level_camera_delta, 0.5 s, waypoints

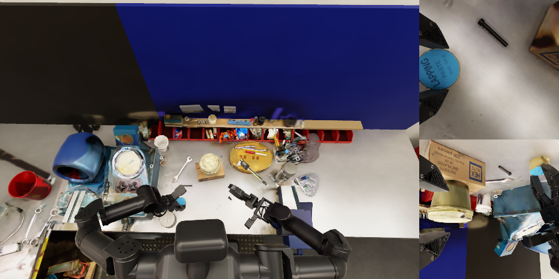R 110 1203 302, -79 17 58, -14 -99 10, 60. L -187 1364 256, 27 94 21, 62 0 -78, 60. Camera 1402, 0 89 45, 100 1 0

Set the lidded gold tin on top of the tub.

R500500500500500500501 L499500502501500500459
